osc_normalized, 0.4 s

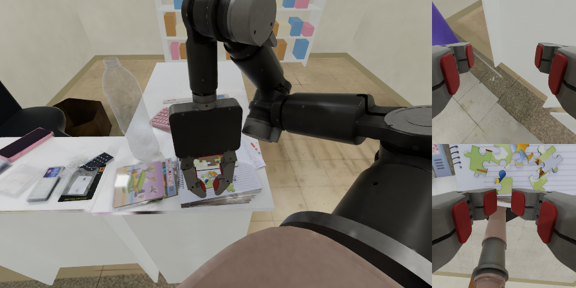R 299 -254 43, -9 6 -99, -54 -84 0, 20. L 608 413 -226, 74 0 -68, -1 -100 -2, 105. Base. Head -44 45. Camera 59 -54 532, 52 -48 -70, -68 -73 0

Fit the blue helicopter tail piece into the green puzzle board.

[0.049, -0.100, 0.031, 0.034, 0.043, -0.011, 0.64, 0.000, 0.000, 0.000, 0.000, 0.000, 0.000, -1.00, 0.000, 0.000, 0.000, 0.000, 0.000]
